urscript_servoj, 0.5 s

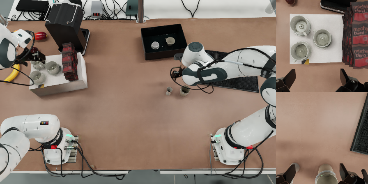R joints 28 1 7 -145 -3 148 32, 375 -262 108, 3 -2 -100, 11 -99 2, 89. L joints 4 -47 5 -152 4 115 -4, 348 588 345, 17 3 -98, 16 -99 0, 90. Camera -191 18 1187, 40 1 -92, 0 -100 -1
servoj([0.4951, 0.0139, 0.1199, -2.5361, -0.0587, 2.5764, 0.5631]) # right
rq_move(1) # right
servoj([0.0612, -0.8218, 0.0804, -2.6518, 0.0748, 2.0107, -0.0628]) # left
rq_move(0) # left

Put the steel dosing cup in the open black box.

servoj([0.5070, -0.1336, 0.1339, -2.7059, 0.0268, 2.5942, 0.5279]) # right
